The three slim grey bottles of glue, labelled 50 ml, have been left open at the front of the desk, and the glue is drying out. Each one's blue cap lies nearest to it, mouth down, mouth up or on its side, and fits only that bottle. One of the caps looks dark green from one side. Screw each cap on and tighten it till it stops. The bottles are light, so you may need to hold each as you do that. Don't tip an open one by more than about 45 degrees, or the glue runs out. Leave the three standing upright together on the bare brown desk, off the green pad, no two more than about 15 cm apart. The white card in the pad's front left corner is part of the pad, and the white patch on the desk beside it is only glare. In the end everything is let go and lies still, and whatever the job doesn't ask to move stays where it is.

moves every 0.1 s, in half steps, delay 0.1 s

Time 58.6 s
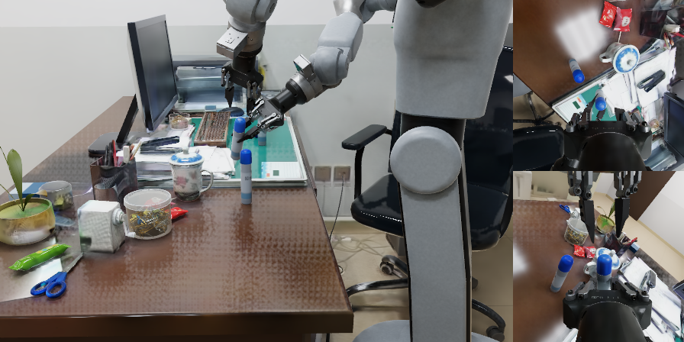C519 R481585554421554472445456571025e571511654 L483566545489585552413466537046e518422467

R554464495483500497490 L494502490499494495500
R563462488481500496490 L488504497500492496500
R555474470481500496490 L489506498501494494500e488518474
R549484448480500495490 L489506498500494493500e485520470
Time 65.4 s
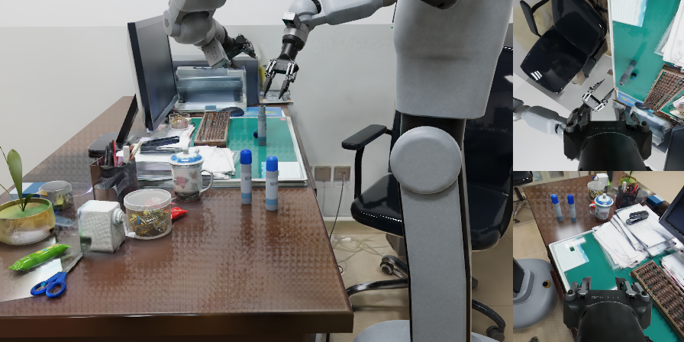C519 R506575634465578448413495550048e620497669 L490545598541541581416553515046e492457472

R487504546 L500522493496500495500
R487504546503496499500 L497520494496498495500
R490508557505492499500 L499520495495498492500
R486510571505492499500 L498522496495498492500
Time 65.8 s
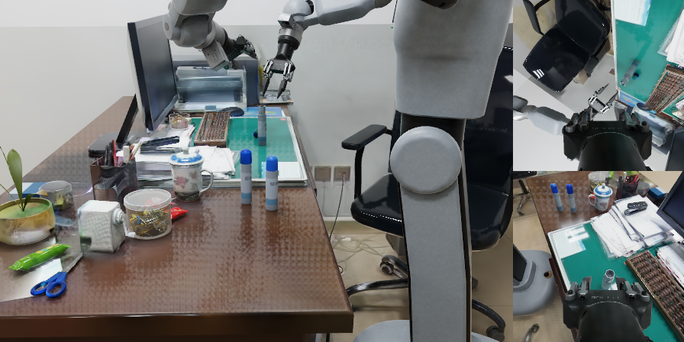C519 R505578646469580449411496546048e614498669 L491546599542540582418555516046e491458473

R489506547 L497520494496498495500
R486510547503496499500 L499520495496498495500
R488516556504492498500 L499520495496498495500
R485520568506492497500 L499522495494500494500
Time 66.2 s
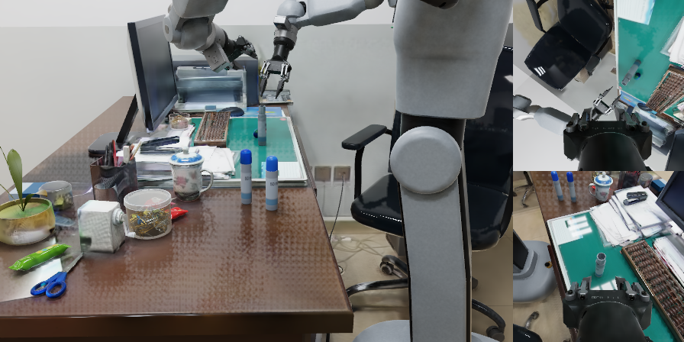C519 R505580657474582449409497541048e607499668 L491546600543538582419557516046e491459473

R487512546 L497520494494500494500
R485522537503496499500 L497520494496498495500
R485540540504492498500 L497520494496498495500
R485550545505492496500 L497520494496498495500
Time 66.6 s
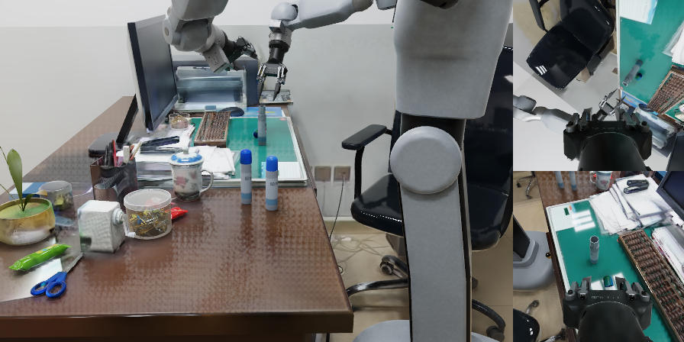C519 R503586667478584451407497537048e598501667 L492546600544537582420558516046e490460474

R489530531 L498520492495498497500
R489526507503498499500 L498520492495500497500
R490530494503496499500e473496491 L498520492495500497500
R489532487501494498500e468496491 L496520491495498497500
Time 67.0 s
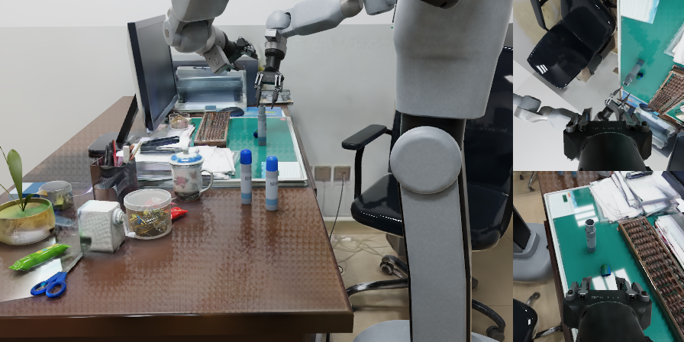C519 R502593671481586452406499534048e589504664 L492546601544537582421559516046e490461475

R490522494504494498500 L497520489495498497500
R489512496 L498516492
R490510494 L499510495
R493510496502496501500 L499504497
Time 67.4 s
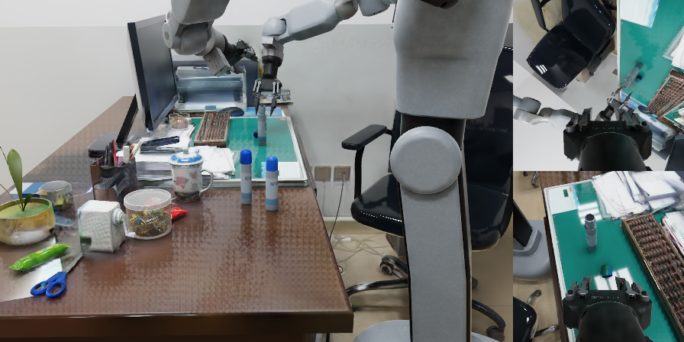C519 R501598669484586452405500532048e585505662 L492548600544538582421560515046e490461475

R491510495
R490508494
R491508495
R491508495502496501500e484488495 L499502502
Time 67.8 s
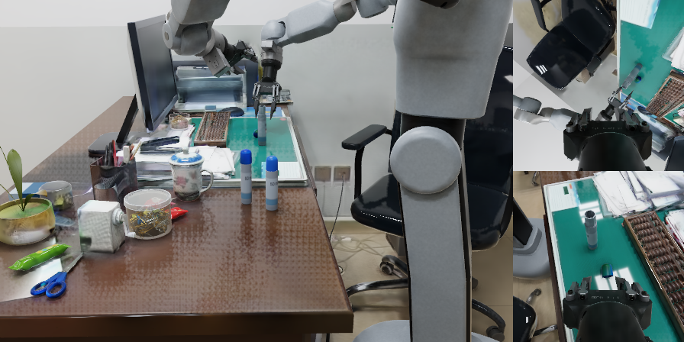C519 R501601669485587453405501531048e583506662 L492549600544538581421560515046e490462475

R492504498e483484497
R492496502
R489492503
R488492500
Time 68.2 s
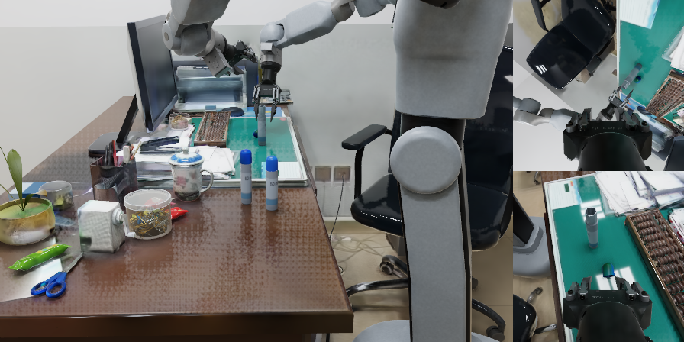C519 R501603668487587453405502530048e582505661 L492549600544538581421560515046e490462475

R489492498
R489492498
R494494499
R497496498
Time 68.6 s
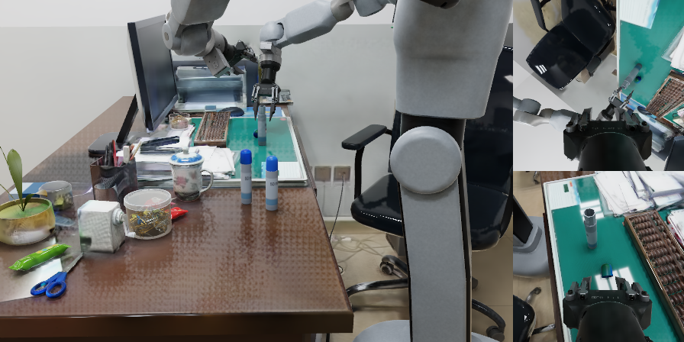C519 R500602668486587453404501530048e581504661 L492549600544538581421560515046e490462475

hold
hold
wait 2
R491520492500494500500
R484540484500488500500
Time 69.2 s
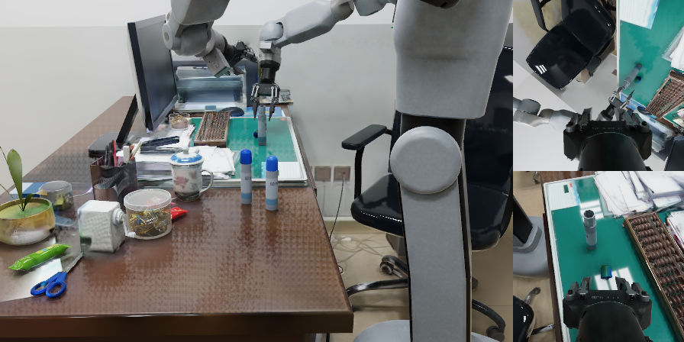C519 R499602668486587453404500528048e580505660 L492549600544538581421560515046e490462475

R483556474499488497500
R486558476499492497500
R491544483
R499528490
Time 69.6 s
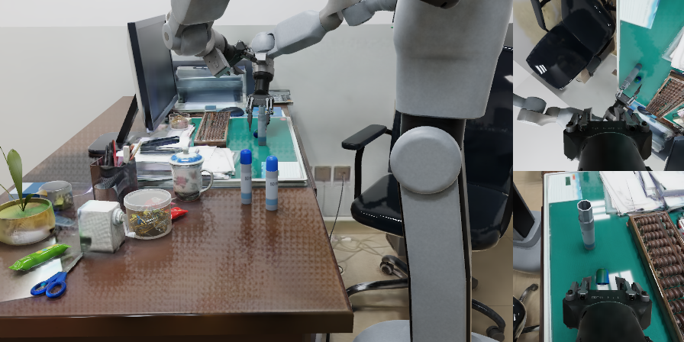C519 R496611664489587452402500521048e571511654 L492549600544538581421560515046e490462475

R500512496500500500460
R502506497500500500460
R501504498500500500464
R503504502500500500474
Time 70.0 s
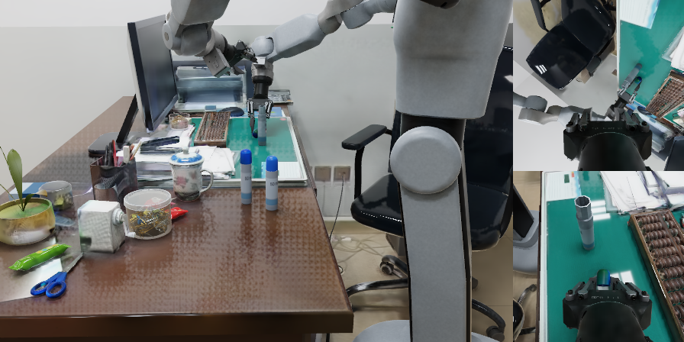C519 R495614662490587452402500521027e570513653 L492549600544538581421560515046e490462475

R503504502500500500474
R504504500501500498474
R503478499
R503450499499500502490
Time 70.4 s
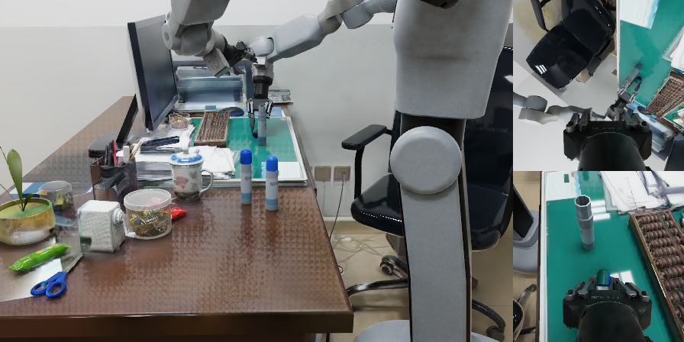C519 R495614662489587452402500521027e570513653 L492549600544538581421560515046e490462475

R498414496497506517490
R495396492497512528490
R501390475498512531490
R498392457498510531490
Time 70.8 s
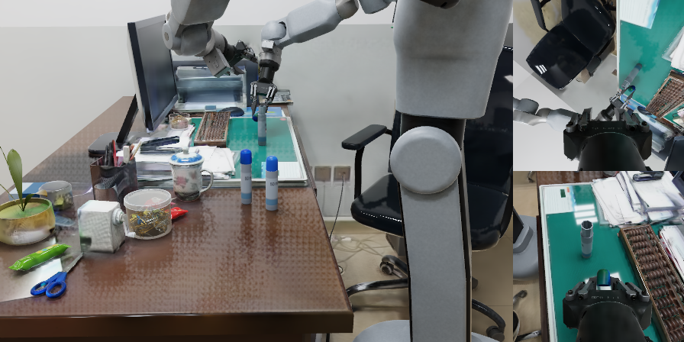C519 R495598663475585453405488529027e589501664 L492549600544538581421560515046e490462475

R500398442497510533490
R499404434497512533490
R504414423496510530490
R502416415498510531490e602500497
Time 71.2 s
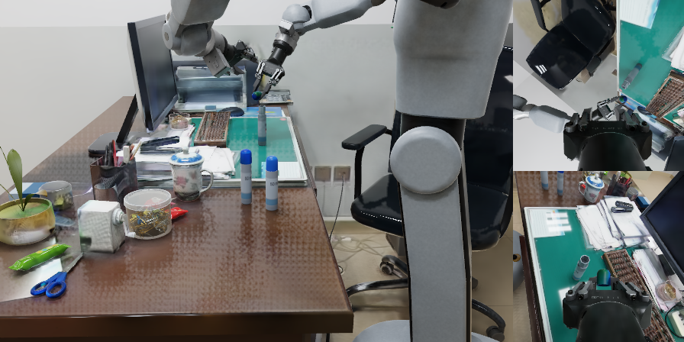C519 R495578653451575456414467539027e614494669 L492549600544538581421560515046e490462475

R502424410498510531490e594506491
R504432403496510530490
R506442399497512528490
R507444397499512530490
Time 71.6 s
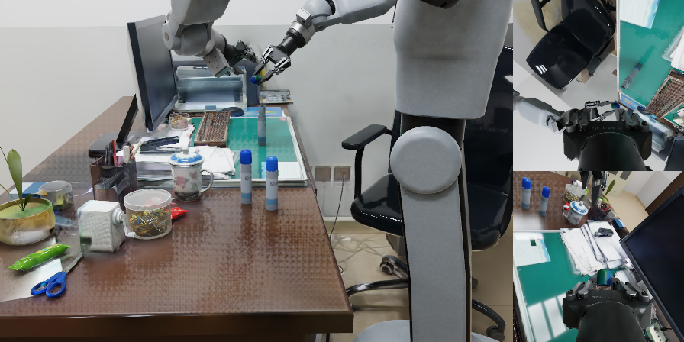C519 R493563637431561461428449548027e631494667 L492549600544538581421560515046e490462475

R508456405498508527490
R508470416498506520490
R508480432498506515490
R507486453498504511490
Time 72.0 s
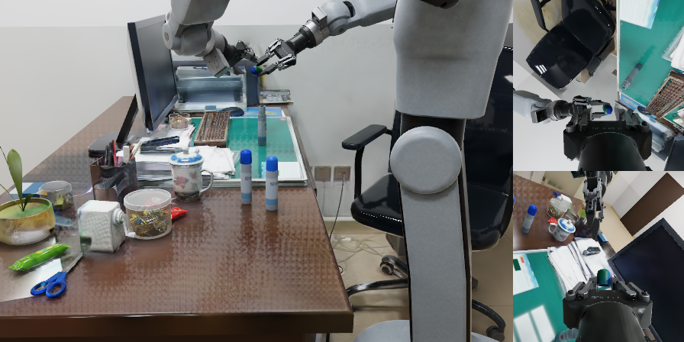C519 R493554621418547467443437553027e639494666 L492549600544538581421560515046e490462475

R506496462499504509490
R503498464499504509490
R505502461499502506490
R502500469499502506490
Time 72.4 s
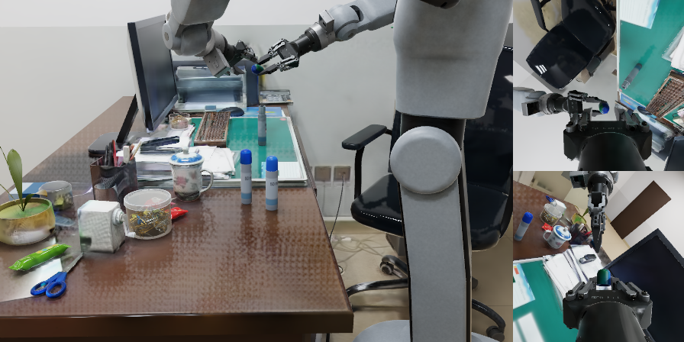C519 R494553614414541470450434555027e640494665 L492549600544538581421560515046e490462475

R502500473499502506490
R502502478
R502502480501500503490
R500500484500502504490
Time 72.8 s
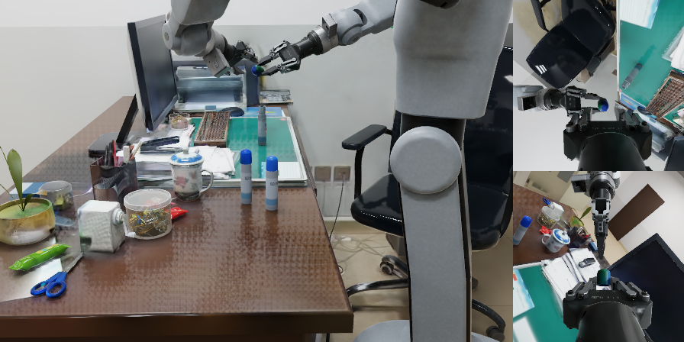C519 R494553610412538472453432556027e639495666 L492549600544538581421560515046e490462475

R503502483
R503502483499500502490
R501500487
R501502491
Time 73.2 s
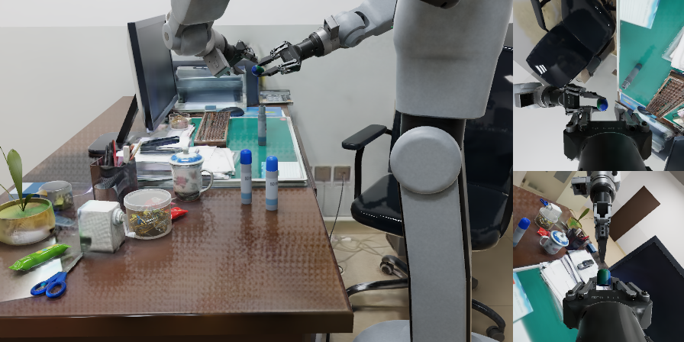C519 R494552608410535473455431557027e638495666 L492549600544538581421560515046e490462475

R499500495
Re503510499
Re504510498
hold
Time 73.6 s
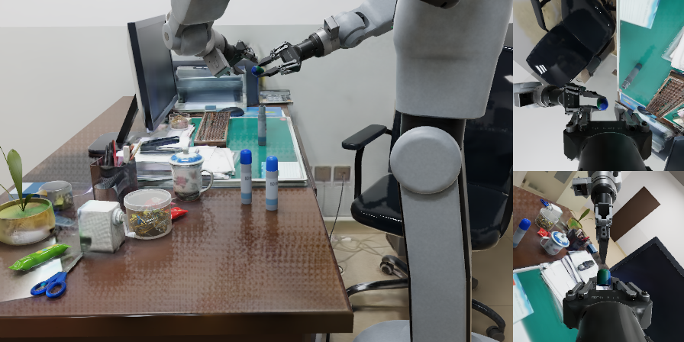C519 R494552607410535473455431557027e638496666 L492549600544538581421560515046e490462475

hold
hold
hold
hold
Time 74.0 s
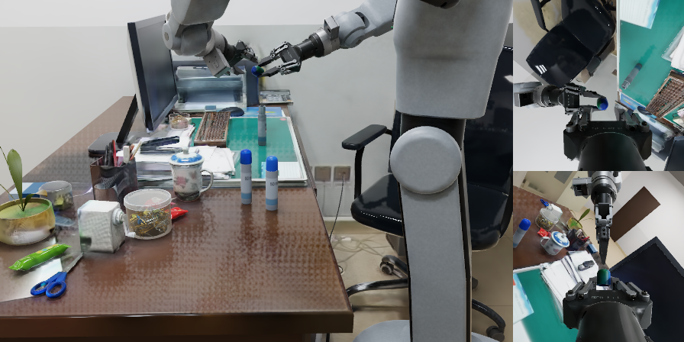C519 R494552607410535473455431557027e638496666 L492549600544538581421560515046e490462475

hold
L510508515
L520516533498500499500
L528518540
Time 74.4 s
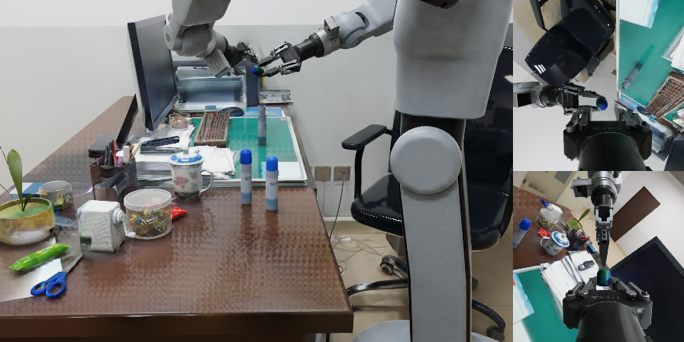C519 R494552607411535473455431557027e638497666 L493550602544538581421560514046e490462476

L524518538
L514512524
L508506514
L500502507501500498460e497512498
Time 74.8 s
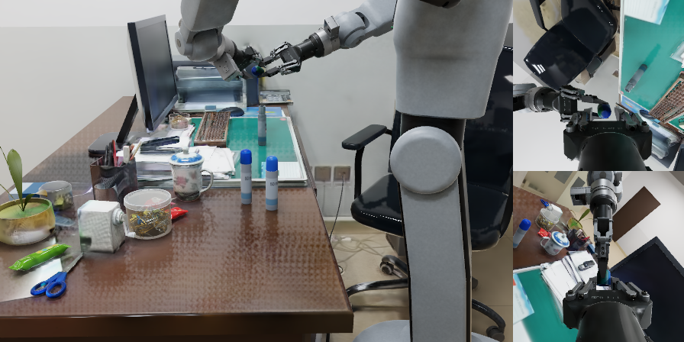C519 R494552607411535473455431557027e638497666 L497553608544539581422561514046e489464482

L501500503501500498460e498510496
L497500498500500500466
L500498500502500501474
L500498500502500501474
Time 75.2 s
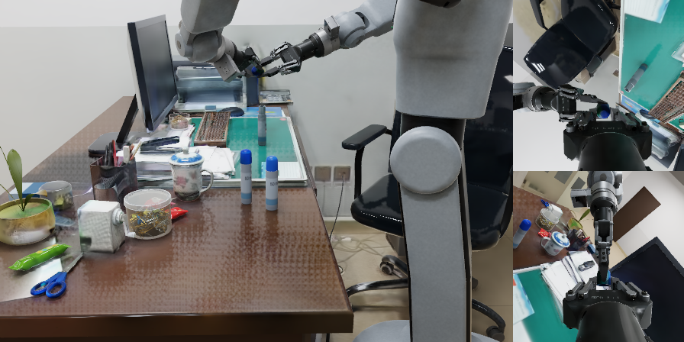C519 R494552607411535472455431557027e638497666 L497554609544538581422561514028e489466482

L501498498500500500474
R502500501499500502518 L501500498
R502500501499502502518
R501502503500502500515
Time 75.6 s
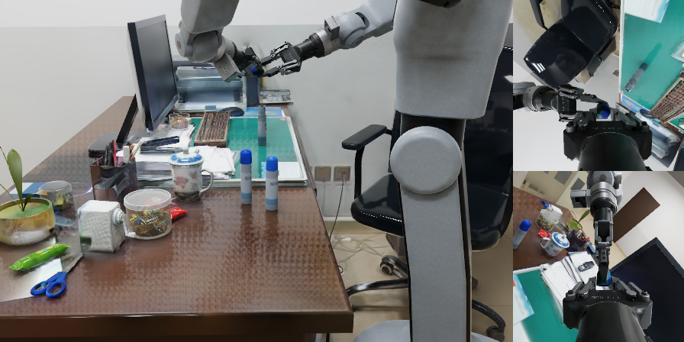C519 R494552607410535472456431557034e638497666 L497553609544538581422561514028e489466482

hold
hold
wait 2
R510494503
R522490506
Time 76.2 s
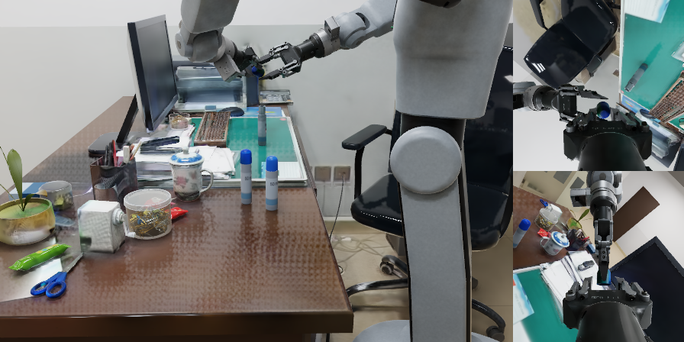C519 R494552607410535473456431557044e639496665 L497553609544538581422561514028e489466482

R542484511
R555478516
R554490527495500497512 L495498485497500510490
R546502532487500495512 L489494472493500517490
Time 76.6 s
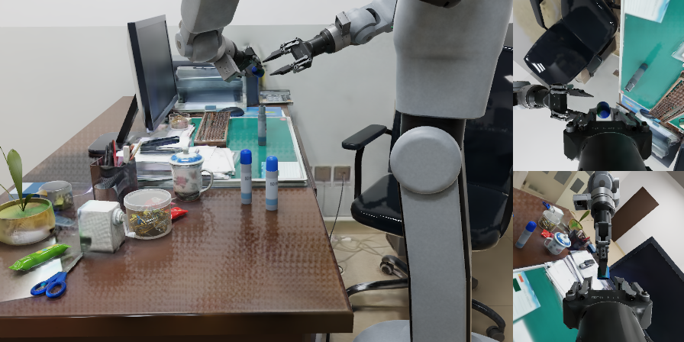C519 R503549610410535472455432558045e649492662 L497553608544539581421560514028e489465481

R533524547482502492508 L494496464492500518490
R524544558481502489500 L503506460489500519490
R519548562484502488500 L506508459489500519490
R517548561486504489500 L507506460491502520490
